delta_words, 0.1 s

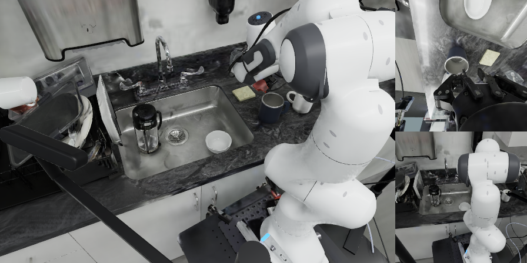R 261 700 846, 27 94 21, -60 0 80, 43. Camera 997, 0 75 66, 100 0 0

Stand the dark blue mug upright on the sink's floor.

R down 2 tipaway 0 close 1
